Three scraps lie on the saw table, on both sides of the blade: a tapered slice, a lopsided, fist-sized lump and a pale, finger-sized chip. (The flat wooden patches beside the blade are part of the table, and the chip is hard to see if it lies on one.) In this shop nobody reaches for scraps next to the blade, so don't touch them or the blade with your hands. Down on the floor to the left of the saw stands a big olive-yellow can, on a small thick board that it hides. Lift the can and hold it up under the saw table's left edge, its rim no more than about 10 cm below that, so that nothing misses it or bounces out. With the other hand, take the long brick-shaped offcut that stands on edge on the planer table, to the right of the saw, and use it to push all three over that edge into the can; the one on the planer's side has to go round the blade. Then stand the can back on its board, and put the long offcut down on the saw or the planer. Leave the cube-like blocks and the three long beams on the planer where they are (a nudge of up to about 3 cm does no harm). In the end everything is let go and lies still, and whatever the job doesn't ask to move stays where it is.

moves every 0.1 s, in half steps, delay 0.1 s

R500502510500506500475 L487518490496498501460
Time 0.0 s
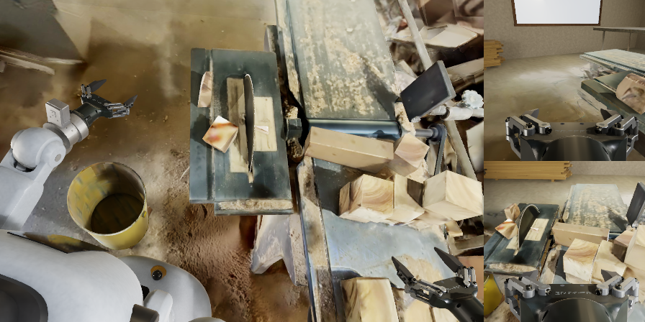C565 R611659275483558580598502520102e556628163 L440696392542529586590499457102e374686244

R500504520498512501476 L474536480490496503460
R492506535498518504482e489490489 L465550472487494503464e458482482
R492506545498524504495e487488487 L462550471487492503483e448478485
R487514545495526504500 L461554467485494504494
R485512550497526502500 L466552466485496504500
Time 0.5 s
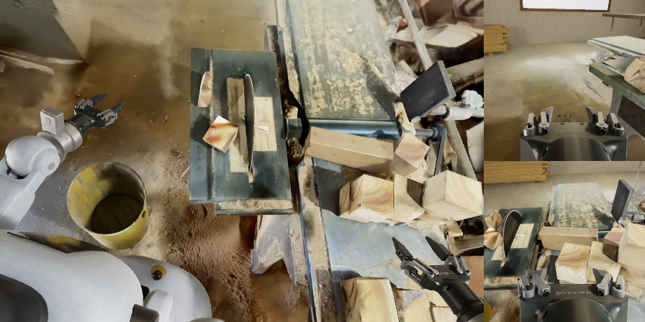C565 R612660283496559581600504503078e554627161 L433706387537538585592496461057e368683240

R485508552497526502500e496492495 L461552470485494504500
R485506552498526504500e509444488 L461552470487492503500e463480488
R484514548495526504500 L461554470487492503500e455476492
R486516547494526502500 L461558467485496504500
R484512551494526502500e531452514 L464556467485494504500
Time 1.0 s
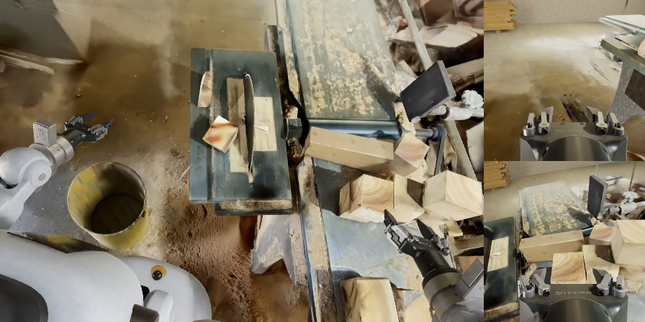C565 R611662296516560578596508475078e555622161 L423719379531549581594494467057e361678236

R484512551495526504500e539466523 L458556469485492504500
R485510552497524502500 L460556468484494502500e471482495
R485512552495524504500 L457558468485494504500e464480500
R485508555497526502500 L458558469487494505500
R486506557497526502500e563462560 L463560466484494502500
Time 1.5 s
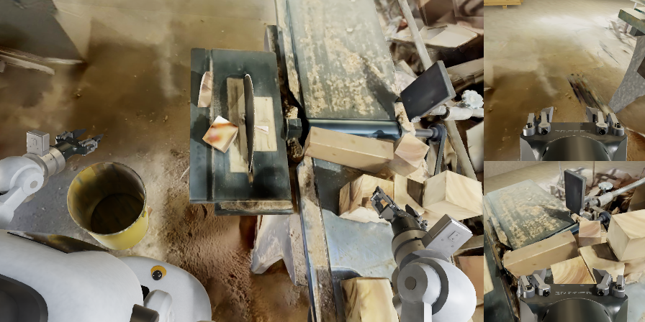C565 R611665308534564569586509449078e566616169 L413733371525560576596493473057e357675233

R485508555497524502500e566454571 L460556468484492502500
R488510553496524501500 L460556468485492504500e474486503
R488510553495526504500 L461558467485492504500e468482508
R486512554497526505500 L458558466484494505500
R492508555497526502500 L460558465485494504500
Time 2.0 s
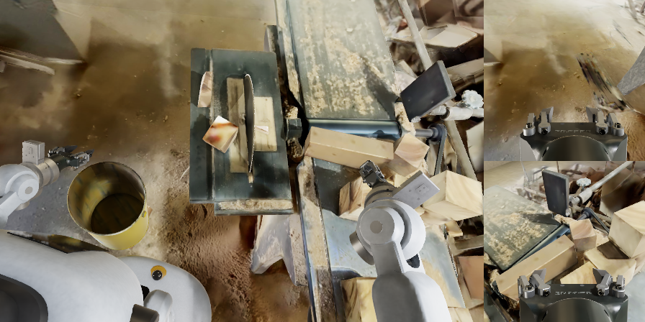C565 R609667322548567556569510428078e581608189 L404747363519570568598492481057e353672233

R495508552497528502500 L457556468485494504500
R494508553497528502500 L457558468485494504500e474486513
R495510552497528502500 L458556469485494504500e468484518
R494514551497528502500 L457558465484494505500
R497514548495528504500 L460558462485494504500
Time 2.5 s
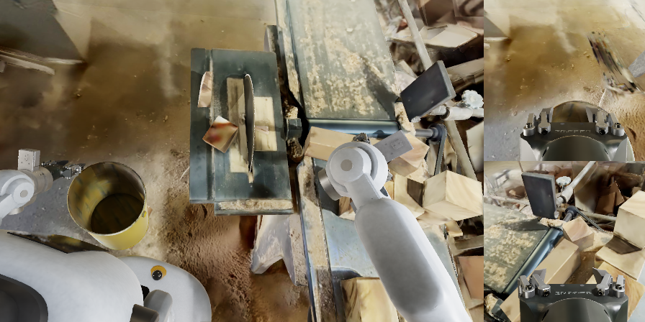C565 R607669335559570540547510412078e591602217 L394761356513579560599493487057e349670234

R499518547495528504500 L458556466485492504500e480490516
R500516546497530502500 L458558466484492502500e473488524
R499522541497530502500 L457556471485494504500
R499524541497528502500e481472602 L458556469485494504500
R500530536497530502500e475470598 L460556468485494504500e484496525
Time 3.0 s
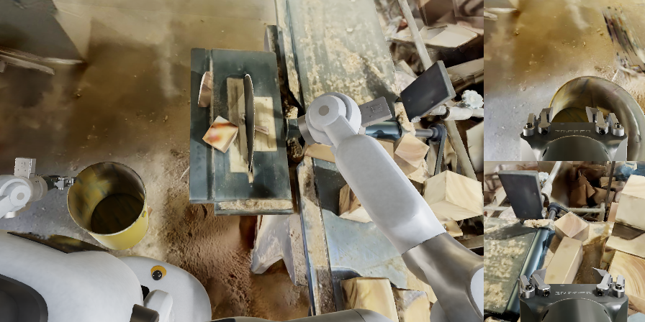C565 R606674346565573520521508403078e590599245 L384775347508587549600494494057e346668237

R508526532497530500500 L464558470485494504500e480494533
R505532529497530502500 L464562477485494507500
R503540523497530502500 L470564481485492504500
R502522516498518501500e477494549 L481540489491494502500e492502532
R501522512498514501500e480494539 L487538493491496502500e488498540
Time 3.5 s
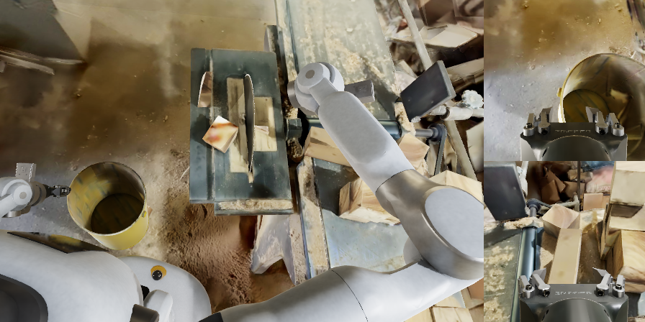C565 R606682353566575502496506400078e583597267 L376789341503592538600497501057e345670244

R506520511500518500500 L488540497490498503500
R503524510498516501500 L488540497490496503500
R502518506498512501500 L491530495494496502500
R501510504498508501500 L496524498496498501500e490498533
R500508503498506501500 L497524500496498501500e486494541
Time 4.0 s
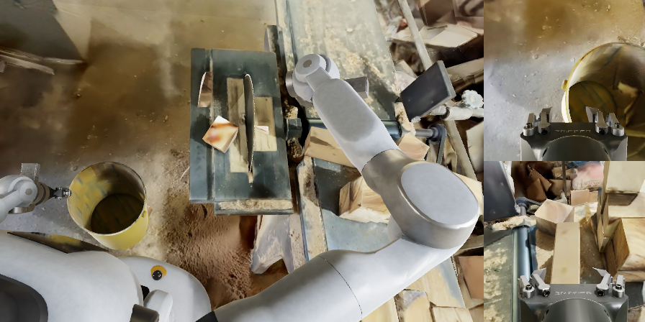C565 R606687355565576493484505401078e579598275 L374798340501595532600498504057e345672251

R500508503 L492518506
R500506503500504500500 L497516500497500502500
R500506503 L499514498496498501500
R500506503501504502500 L500512503e494496528
R498506501 L498514501497498500500e489492531
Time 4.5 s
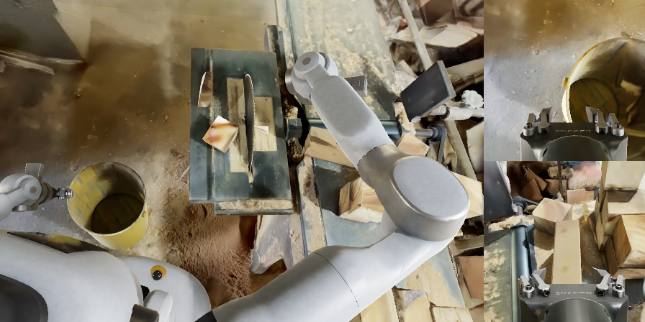C565 R607689355564576491481504402078e578600277 L374802341500596529600499505057e344672257

R500504503500504500500 L491514502
R498504504 L496508501
L497504500
Le496496511
Le496496511
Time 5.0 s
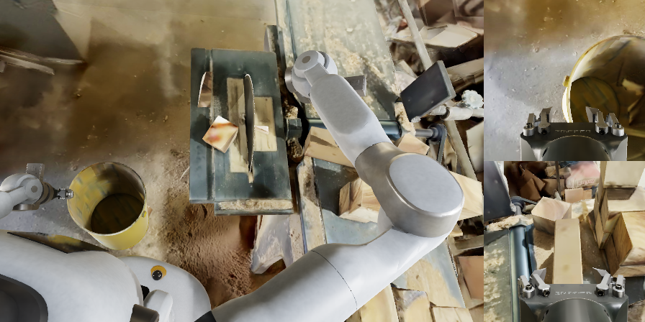C565 R607689356564576490479504402078e577600278 L373804341499596528600499506057e343671260

L497498502
hold
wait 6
R503514500 L498522507
R507528502 L497542512
R511540501 L493558513
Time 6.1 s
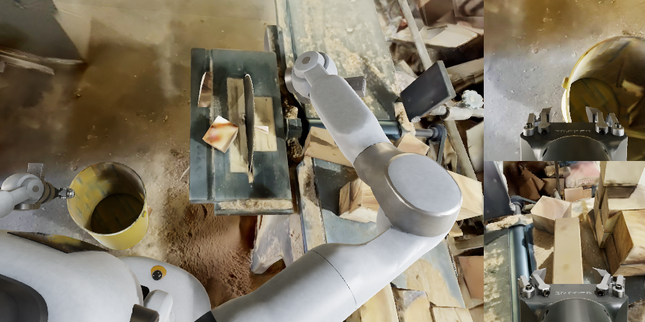C565 R607690356564576490479505402078e577601279 L374805342500596528600499505057e343671262

R512544503 L490566510
R511544501 L489568511
R510542500 L488568507e547526547
R510536500 L488562504
R509532498 L488558504
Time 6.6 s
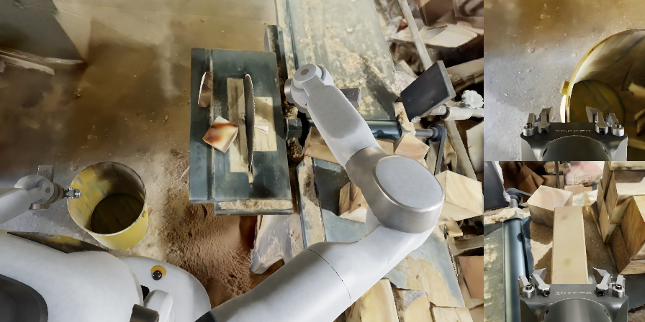C565 R609702357564576490479504402078e576607280 L374822347500596529600498505057e354678272

R504518499500498500460 L489536499497500502460
R502506499500498500460 L491514495497498502460
R501500502500498500460 L493504495498500501460
R501498502500500500473 L500502497498500501473
R501498502500500500473 L506502498500500500486
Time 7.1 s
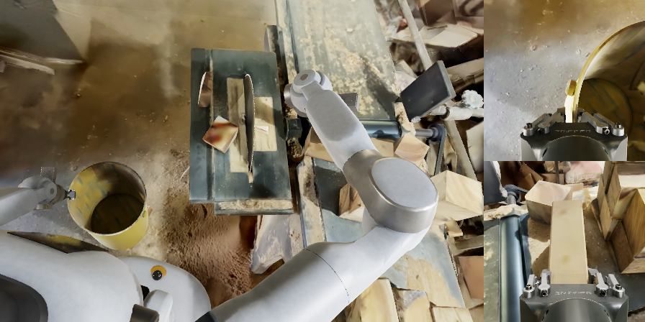C565 R610705356564576490479504402054e576609280 L372827347498596527600500505010e360681277

R501498502500498500473 L508500501502500499494
R503498500 L508500501502500499494
R501500502 L508500501500500497494
R495486504 L520480502
R491472507 L530458502
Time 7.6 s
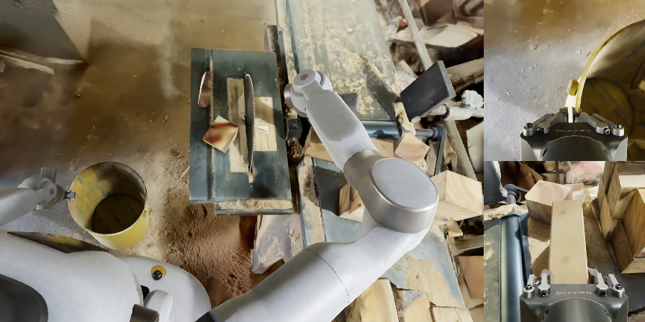C565 R610705356564576490479504402054e576608280 L372827346498596527600501505006e359680276

R480452513 L537440512
R476432524 L544428524
R474438528506490498490 L557426527505500493494
R477454529506480498490 L563426525505500493493
R480468520504476499490 L559424523505500493492
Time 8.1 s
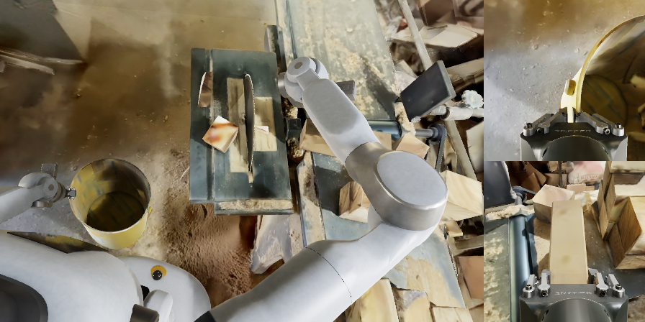C565 R603696358563577492483504401054e576604281 L377814345496597525600503506008e351677270

R482470519503476498490 L556422522503500495492
R490476516503482498490 L543442522503500495492e475480510
R491478515504486499490 L541446524505502493492e472478517
R494478515506488498490 L537444522505502496492
R495478517505488496490 L538444519
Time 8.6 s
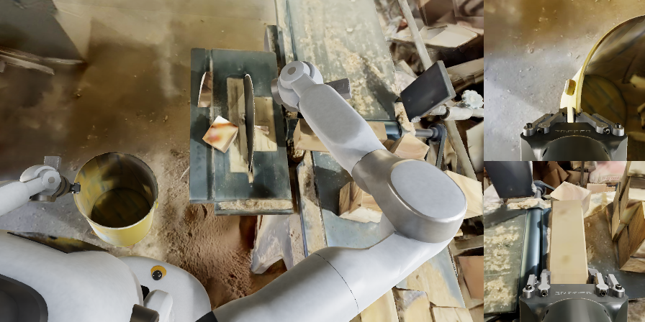C565 R598693361563577503499505400054e578601277 L384801346497597526600502506009e346672269

R494480515503488498490 L540452515503500495492
R499484511503494498490 L531470517503500495492e483484521
R503484510503496498490 L525474519e481482528
R503484510 L519470521
R501482512503496498490 L523470520
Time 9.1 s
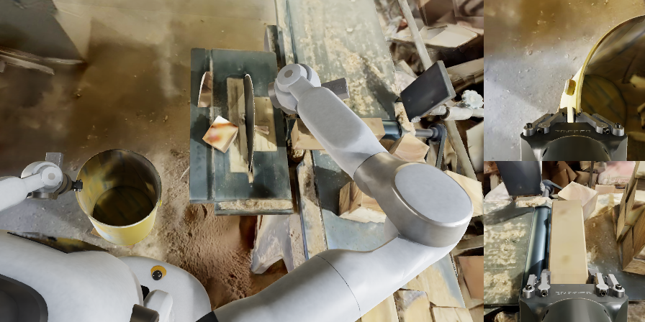C565 R596692362563577507505505400054e579600275 L388794346496597526600502506009e342669271

R503482513504496499490 L529472518503500495492
R504484512 L527476515503500495492e489486519
R503484510503496498490 L521478514e486484524
R501482512 L519476518
R501482512 L522476521
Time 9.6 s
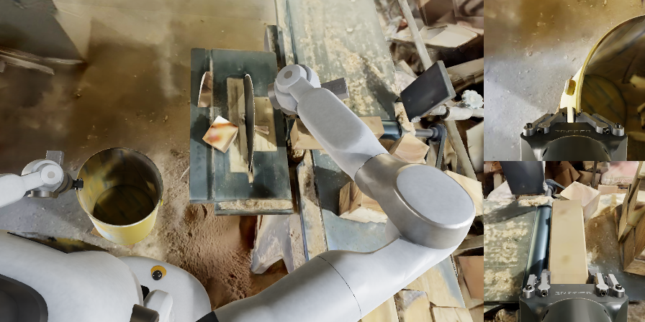C565 R595692362563577509507505400054e579600275 L389791345496597526600502506009e340667273

R503484510 L525478519503500495492
R505484509 L522484518503500495492
R505484509 L516486520e495492514
R506484511 L513486520e495492514
R506486511 L513488520
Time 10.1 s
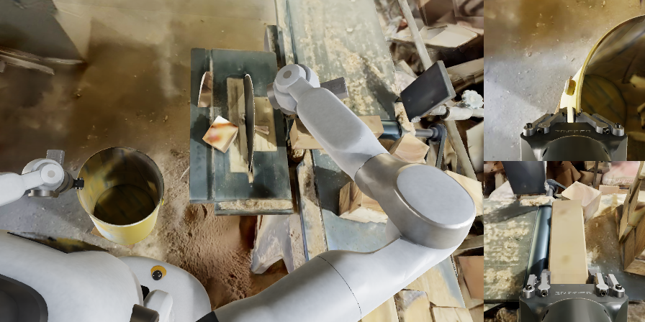C565 R595692362563577509508505400054e579600275 L390789346497597526600502505009e339666274

R506486511 L516488518
R506486511 L518488516
R505486509 L516488518
R505486509 L516488518
R503488508 L518488516
R503490508 L518488516
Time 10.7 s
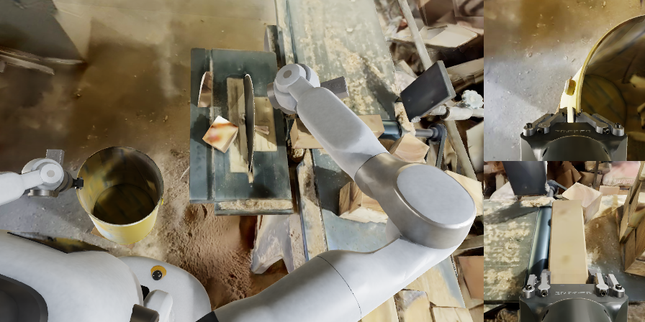C565 R595691362563577509508505400054e579600275 L390789346497597526600502505009e339666275

R503490508 L516488518
R504492505 L516488518
R504492505 L518488516
R494492518503490500490 L521472514
R483492531502482499490 L524454511
R471492541502474499490 L530432509503500495492
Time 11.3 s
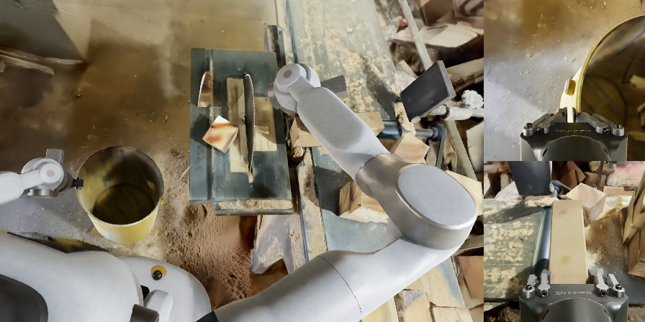C565 R595691365563577513513506401054e579599275 L390787345496597526600503506009e338665275

R464492551502470499490 L533420507503500495492
R473492537502478499490 L531436511503502495492e477472513
R474492535502478499490 L533434510505502493492e478470517
R471494543502472499490 L531424507503500495492
R474492538502478499490 L531434507503500495492
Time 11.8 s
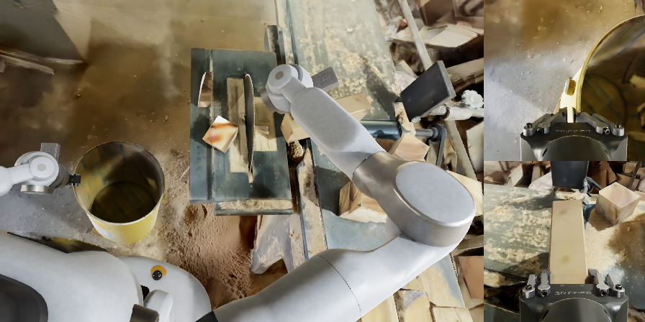C565 R587690374559576527535506407054e579599275 L393773344496597525600503506009e333659276

R473492537502478499490 L541434506505502493492
R469492545502472499490 L542426502503502495492
R471492538502478499490 L538436506
R471492538502478499490 L547436509505500493492
R468494543502472499490 L552432505505500496492e502496519
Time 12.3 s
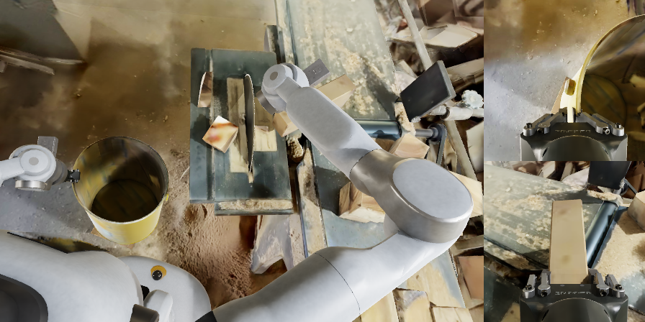C565 R579690383552576539554506416054e578599276 L398759342496597525600502506009e330655277

R476492537503478500490 L552440508503502495492e503496523
R475492540503476500490 L563444509505502493492
R469492547503468500490 L566442504503500495492
R480490533503480500490 L552458505503500495492
R482490532503480500490 L556466507504502492492
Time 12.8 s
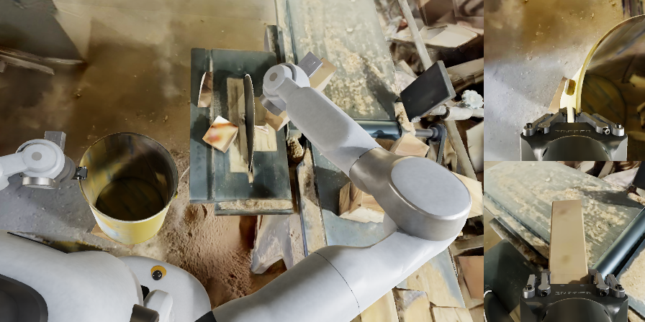C565 R570691393540576551573507432054e578598277 L407748340496597525600503506009e333657280

R471492543504470499490 L556466507503500495491e518514526
R461492551504466499490 L563464506503500495491e526518533
R464494548503468500490 L569464507505502493491
R482492532503482500490 L551472506505502493491
R491492527503486500490 L543478507503502495491
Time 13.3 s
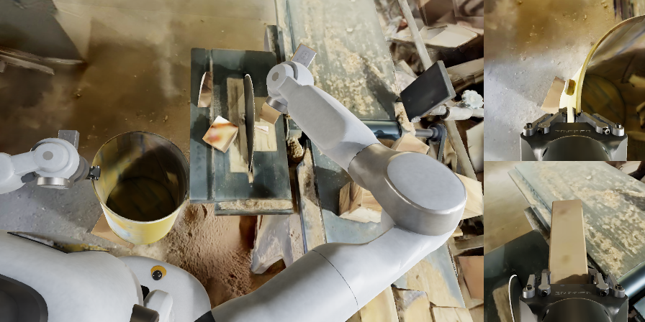C565 R561692402525576560589508454054e577598279 L418743339497597526600502506009e338662284

R484494528503482500490 L540480509e518506529
R481492530503482500490 L544480511503500495491e517502535
R486494524503486500490 L537482512
R497494515503494500490 L524486511
R499494511501496502490e495488507 L525486509
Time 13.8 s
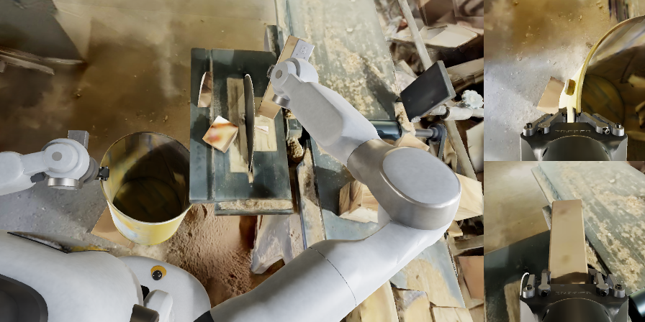C565 R557692407516575564594508468054e576598280 L424741338497596526600502505010e342664289

R493496511501494502490e493488508 L527486509e508492529
R494488515502494499490 L529484511e506488536
R497486515504496499490 L527484512
R495488517503496500490 L524486511
R495490514503496500490 L526486510
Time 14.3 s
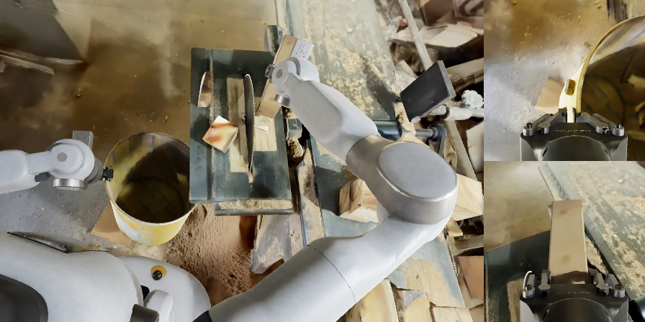C565 R555693408512576564596508472054e574597282 L427741338497596526600502505010e343663293

R497490512 L526486510e505488529
R500490510 L520486512e502486529
R501490507 L514486514
R501492507 L511488514
R501492507 L513488513
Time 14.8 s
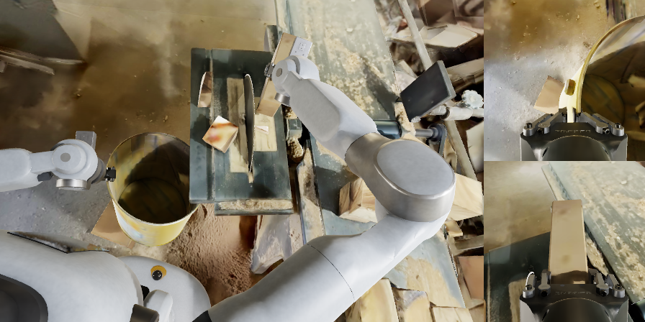C565 R555692409511575565596508474054e574597282 L428740337497597526600502505010e344662296

R502492506 L513488513
R501492504 L514488512
R501492504 L514488512
R501492504 L513490510
R501492504 L512490509
R501492504 L512490509
R503514500504500505490 L512490509
R508538497503502508490 L512490509
R514556476501506507490 L512490509
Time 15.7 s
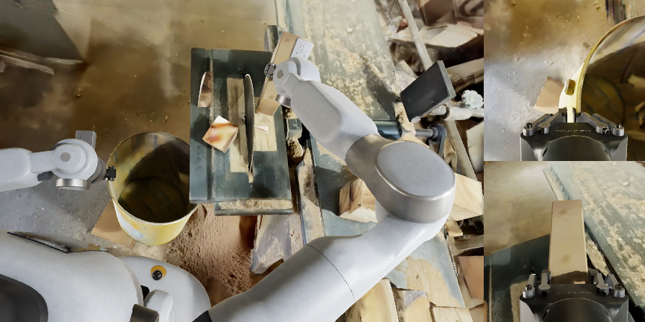C565 R555694410510574566596510474054e575598281 L428740338497596526600502505010e344662296

R516554465501506507490 L511492507
R509532450 L507494502
R500514439 L503498500
R498502436e525478457
R497496438500498500490e524478456
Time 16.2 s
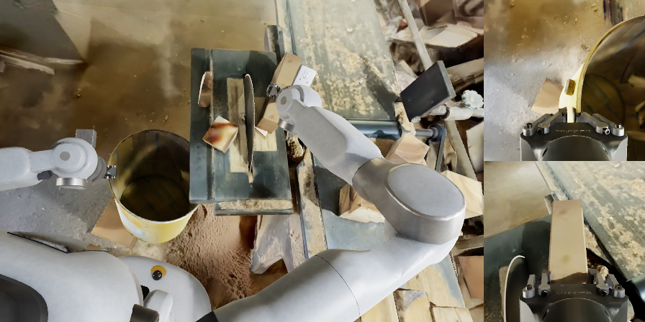C565 R558702400509575566595514471054e579601275 L430739339498596527600500505010e344662296

R499498437
R499500434
R497502434500498500490
R492500435
R489500435500492500490
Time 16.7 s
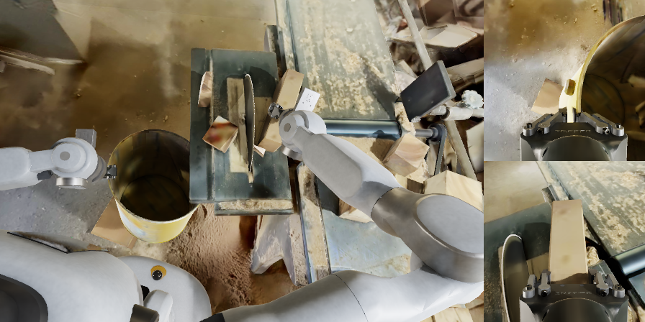C565 R558703382509575566595513472054e586598262 L430739339498596527600500506010e344662296

R488500436500486500490
R487502434500484500490
R482502435500482500490
R480502439499484498490
R481500444499486498490
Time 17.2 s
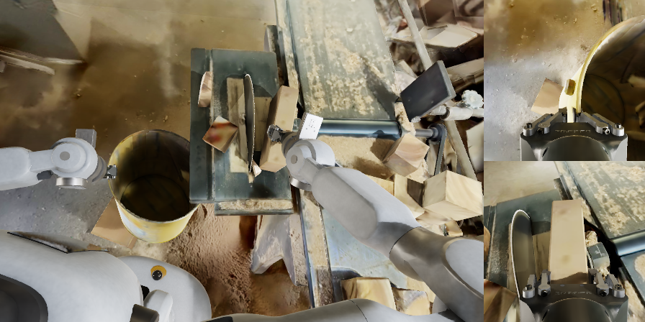C565 R556703366501574567598512485054e590597248 L430739339498596527600500505010e344662296

R501498476499488498490
R519498505499494496490
R529494521501500494490
R522496516499494496490
R515498509499488496490
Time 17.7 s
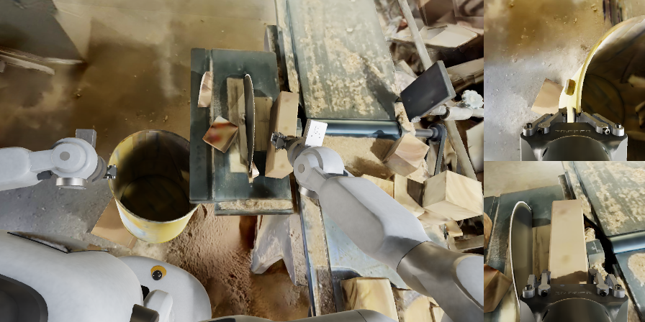C565 R558703363499575566599509492054e591596243 L430739339498596527600500505010e344662296

R519498508499490496490
R518498506498492497490
R512498506499494498490
R511498507500494497490
R511500504500492497490
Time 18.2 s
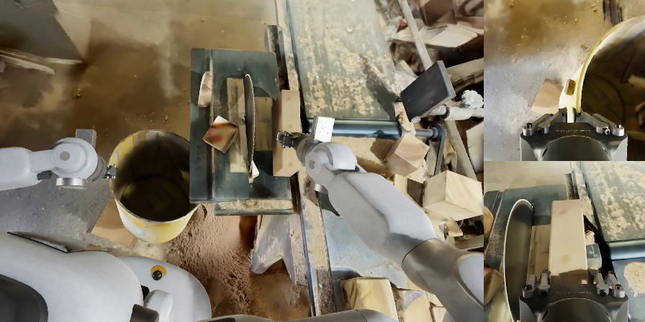C565 R562703364495576565600506500054e591595243 L430739339498596527600500505010e344662296

R512500503499492498490
R512498503499494498490
R508498504
hold
hold
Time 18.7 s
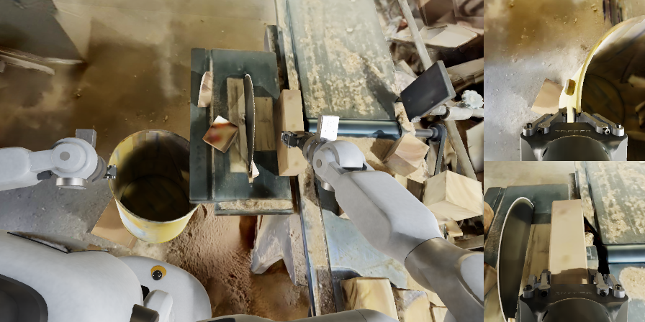C565 R564703365493576565600504505054e591595243 L430739339498596527600500505010e344662296

hold
R500500490500492500490
R503500478500484500490
R512502463500478500490
R518504455500472500490
R519504452500468500490
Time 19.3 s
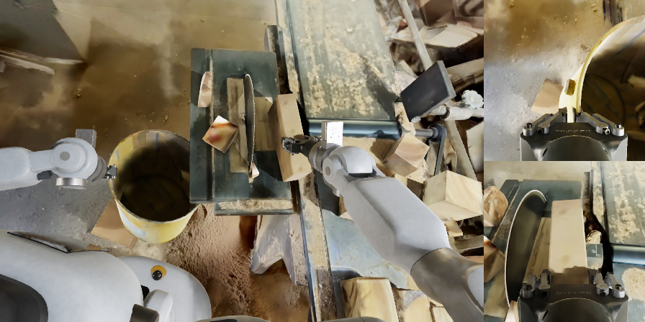C565 R564703359483576563598504521054e591595239 L430739339498596527600500505010e344662296

R520502454502468499490
R520500454503468500490
R517500454503468500490
R519502452502470499490
R516502452500470500490
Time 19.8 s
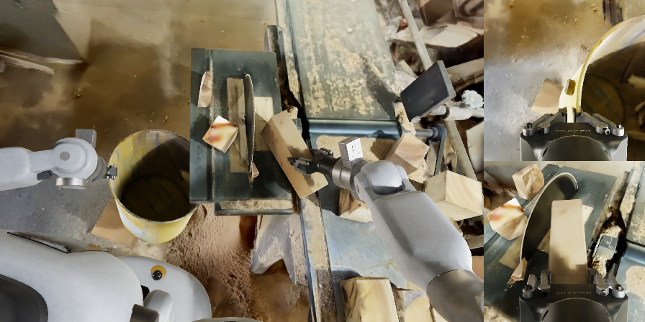C565 R567704346464576555586503552054e591595232 L430739339498596527600500505010e344662296

R504502453500468500490
R495502455502468499490
R489502463501476502490
R488502469501482502490
R494502469500492500490
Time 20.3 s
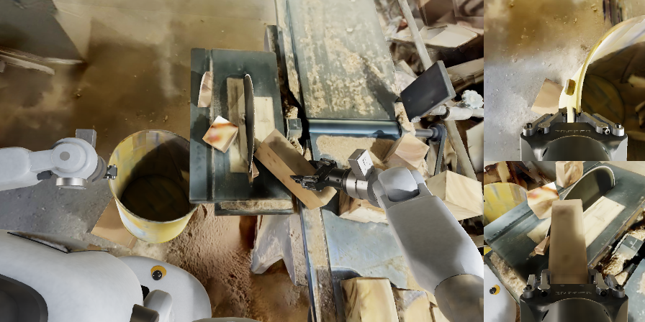C565 R566704334451575543568502573054e591594230 L430739339498596527600500505010e344662296

R498502468
R497500470
R495500468
R494500467
R494500467
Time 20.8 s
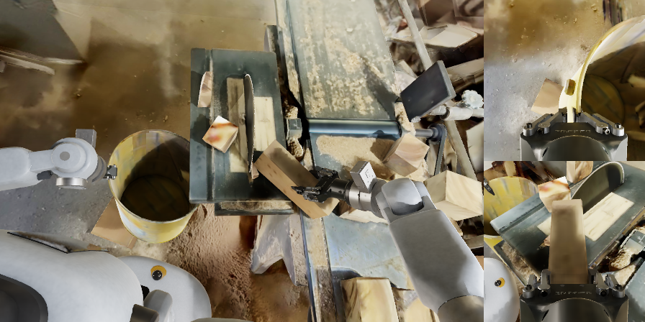C565 R567704326451576542566502575054e591596223 L430739339498596527600500505010e344662296

R492500481
R487500487
R482500486
R482500484
R487500490e497514480
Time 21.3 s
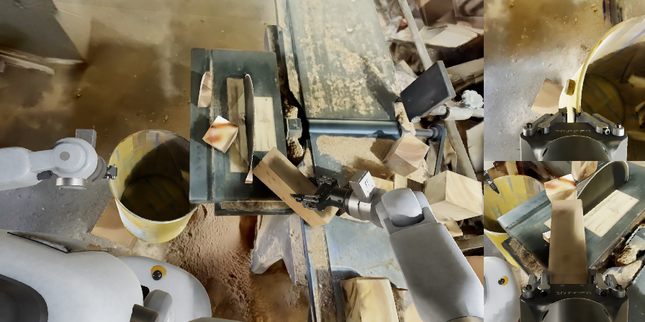C565 R565705321450576542567502575054e591598217 L430739339498596527600500505010e344662296

R488500494500502503490e498512481
R485498494
R484500490
R485498491501502502490
R487496493
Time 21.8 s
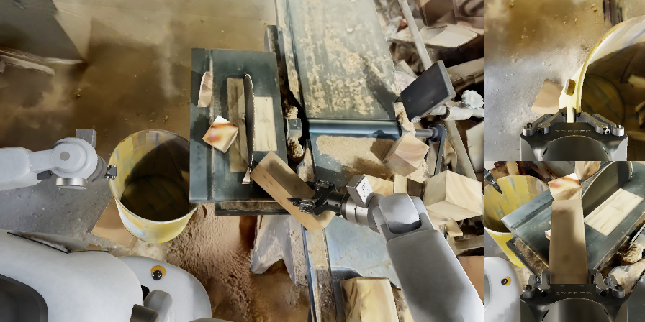C565 R563705319450576542567502574054e590600213 L430739339498596527600500505010e344662296

R486496495
R492498499
R494498502
R496498501
R496498501
R496498501
R496498501
R496498501
R496498501
R496498501
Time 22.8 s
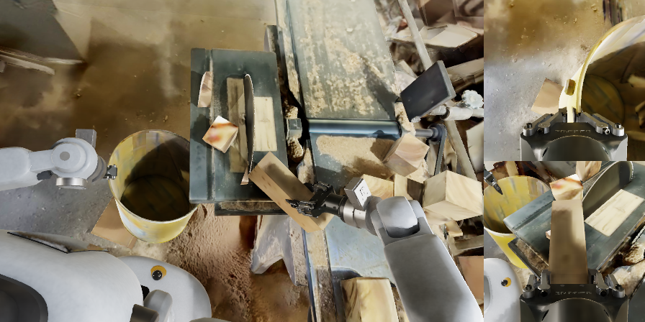C565 R562705318450575543567502574054e590601210 L430739339498596527600500505010e344662296

hold
hold
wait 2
R489500493500510500490
R480500485498518501490
R459500471500526503490
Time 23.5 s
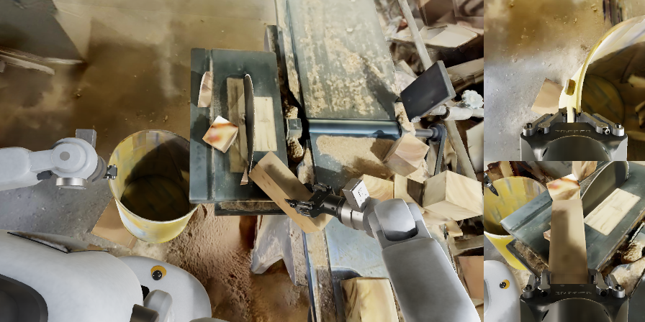C565 R561705317453576545572503570054e588603206 L430739339498596527600500505010e344662296

R448498467501534502490
R439494461502536503490
R436492464502534503490
R437494471502530503490
R433496473501526504490
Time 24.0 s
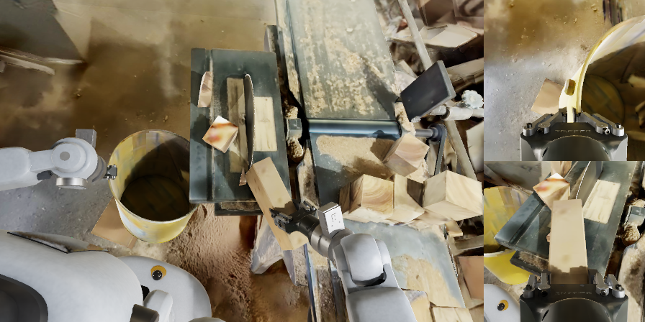C565 R553705310469576557589503546054e578615184 L430739339498596527600500505010e344662296

R429498477500522503490
R423500479500518503490e488492481
R419498487500508503490e512476509
R418500493
R428500503
